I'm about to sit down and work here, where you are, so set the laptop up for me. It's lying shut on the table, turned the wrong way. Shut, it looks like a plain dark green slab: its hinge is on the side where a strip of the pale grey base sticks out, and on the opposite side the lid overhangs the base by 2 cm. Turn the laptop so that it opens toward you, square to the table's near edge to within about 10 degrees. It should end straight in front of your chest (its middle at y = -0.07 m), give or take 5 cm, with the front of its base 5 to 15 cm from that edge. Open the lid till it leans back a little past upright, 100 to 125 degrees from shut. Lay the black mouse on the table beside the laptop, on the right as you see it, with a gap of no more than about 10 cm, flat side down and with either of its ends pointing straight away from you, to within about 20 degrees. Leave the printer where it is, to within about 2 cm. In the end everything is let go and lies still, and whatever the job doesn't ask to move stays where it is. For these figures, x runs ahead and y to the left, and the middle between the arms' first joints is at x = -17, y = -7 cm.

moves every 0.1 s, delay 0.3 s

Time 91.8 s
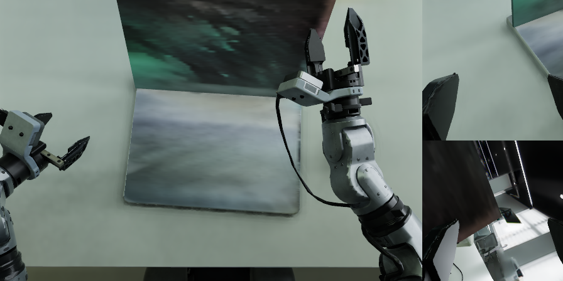C578 R538619318487477596532407483079e568631232 L433656289542557571587497451079e428636214

R505503484497499504500
R506503485497499503500
R506503487497499503500
R506501487496498504500
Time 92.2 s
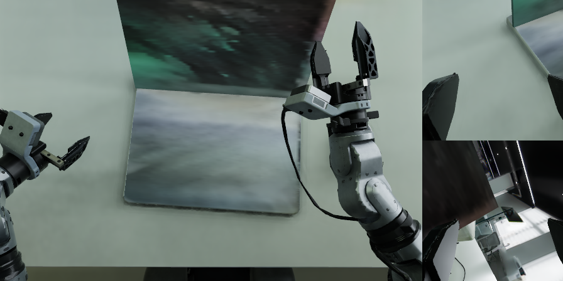C578 R541619312487479597534407485079e570630228 L433656289542557571587497451079e428636214

R508500487495497505500
R510499487494497506500
R510498487494497507500
R510498487494497507500
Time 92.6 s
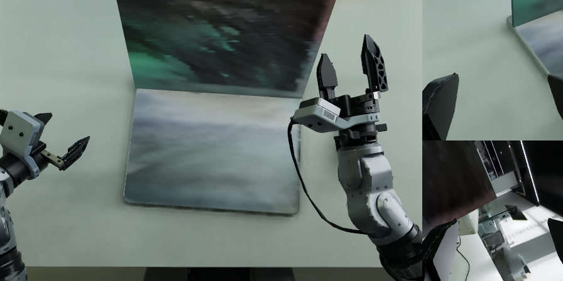C578 R544620308486483597537408489079e573629222 L433656289542557571587497451079e428636214

R509498488494497506500
R509497488494498506500
R510498487494498506500
R511498487494497506500
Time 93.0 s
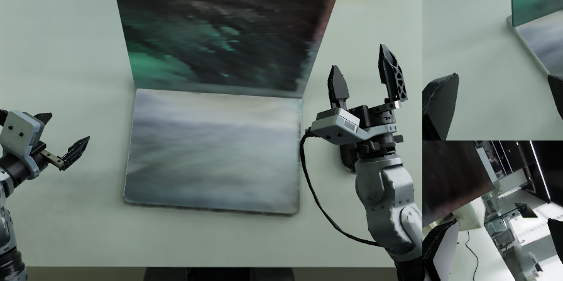C578 R548618303484489598544410497079e576625216 L433656289542557571587497451079e428636214

R511497487494497506500
R510496487495497506500
R509497489495498506500
R509498489495498505500
